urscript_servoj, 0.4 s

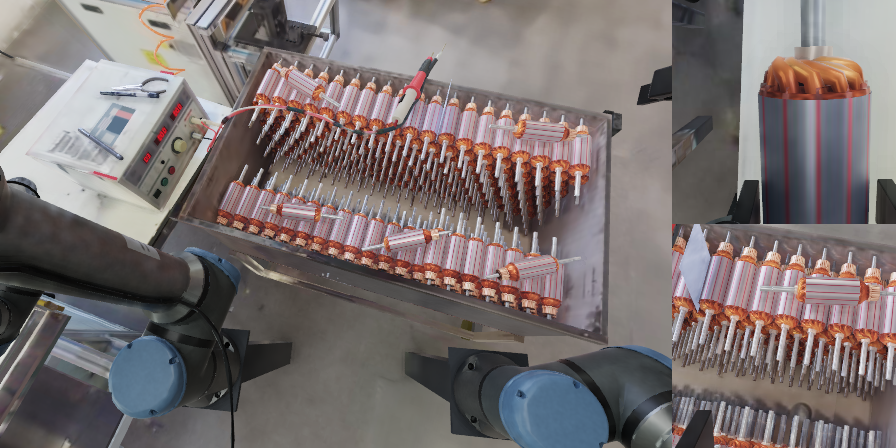R joints -73 -53 -112 -76 81 15, 373 -375 484, 51 -2 -86, -3 -100 1, 88. L joints -13 -101 -141 -27 90 0, 213 633 33, 0 3 -100, 97 -25 -1, 54. Camera 82 -8 793, 34 7 -94, 8 -100 -4
servoj([-1.2795, -0.9211, -1.9560, -1.3208, 1.4093, 0.2565]) # right
rq_move(0) # right
servoj([-0.2263, -1.7582, -2.4592, -0.4630, 1.5751, 0.0060]) # left
rq_move(99) # left

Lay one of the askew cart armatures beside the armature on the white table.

servoj([-0.2329, -1.5347, -2.4427, -0.7001, 1.5759, -0.0005]) # left
rq_move(98) # left
